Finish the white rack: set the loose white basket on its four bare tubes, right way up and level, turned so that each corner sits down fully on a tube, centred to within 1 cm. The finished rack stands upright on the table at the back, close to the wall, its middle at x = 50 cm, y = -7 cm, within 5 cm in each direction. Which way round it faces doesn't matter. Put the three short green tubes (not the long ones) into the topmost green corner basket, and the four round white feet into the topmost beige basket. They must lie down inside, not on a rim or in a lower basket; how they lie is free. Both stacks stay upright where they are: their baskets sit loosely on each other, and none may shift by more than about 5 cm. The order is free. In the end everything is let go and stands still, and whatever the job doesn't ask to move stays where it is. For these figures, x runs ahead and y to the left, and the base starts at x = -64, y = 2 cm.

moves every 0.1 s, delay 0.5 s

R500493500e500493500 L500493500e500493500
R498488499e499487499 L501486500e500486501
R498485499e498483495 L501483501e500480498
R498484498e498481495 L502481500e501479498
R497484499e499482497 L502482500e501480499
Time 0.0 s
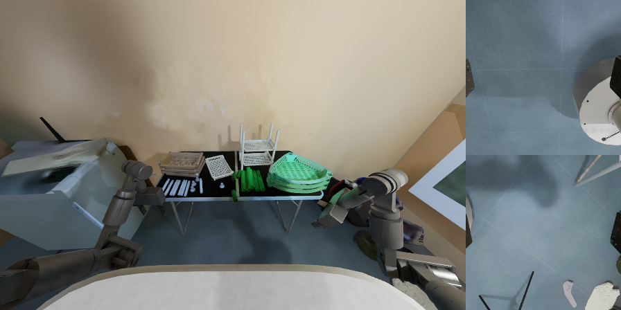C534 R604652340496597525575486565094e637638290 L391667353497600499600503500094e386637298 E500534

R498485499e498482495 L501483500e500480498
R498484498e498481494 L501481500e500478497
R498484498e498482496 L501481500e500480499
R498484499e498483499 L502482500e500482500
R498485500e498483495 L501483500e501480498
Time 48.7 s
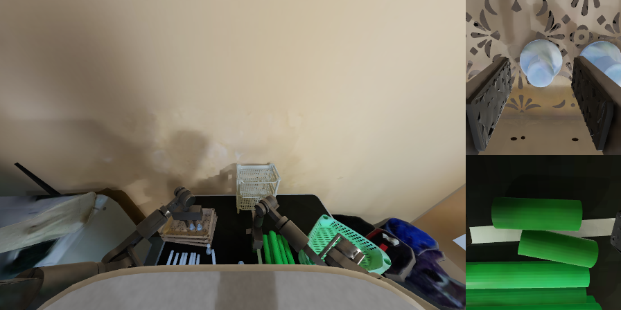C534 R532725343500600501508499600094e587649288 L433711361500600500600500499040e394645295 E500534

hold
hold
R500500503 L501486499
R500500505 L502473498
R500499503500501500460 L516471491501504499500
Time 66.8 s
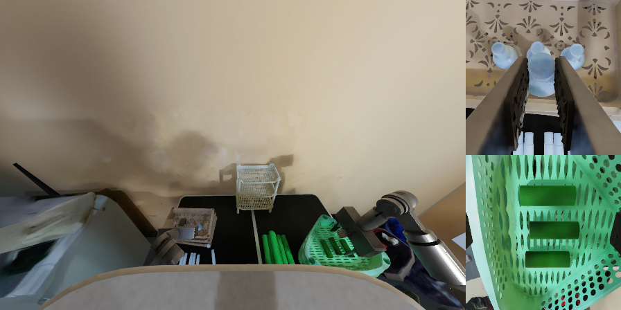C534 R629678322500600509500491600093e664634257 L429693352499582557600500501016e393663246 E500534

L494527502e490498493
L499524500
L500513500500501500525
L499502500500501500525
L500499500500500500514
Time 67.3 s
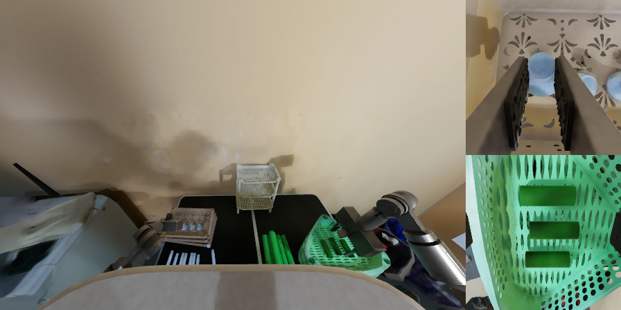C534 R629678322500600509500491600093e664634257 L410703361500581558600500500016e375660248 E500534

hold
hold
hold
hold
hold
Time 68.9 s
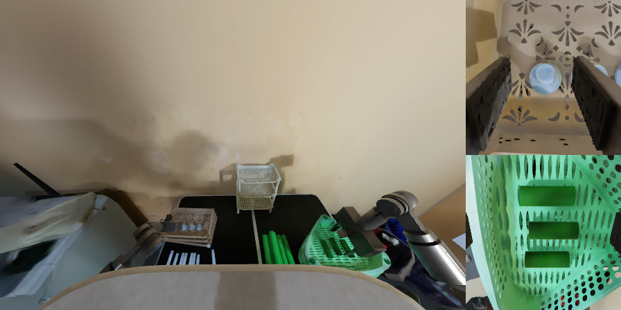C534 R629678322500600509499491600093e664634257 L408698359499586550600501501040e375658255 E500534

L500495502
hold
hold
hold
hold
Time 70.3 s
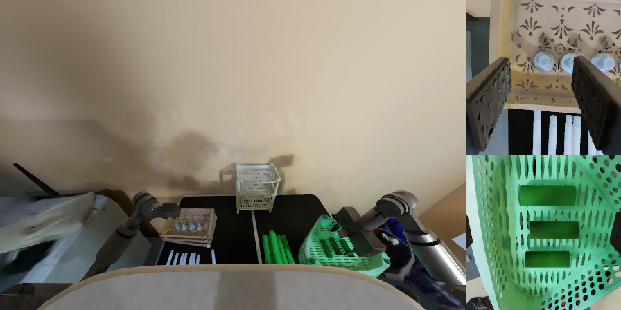C534 R629677322500600509500491600093e664634257 L409683358498595532600501504040e380653278 E500534

done
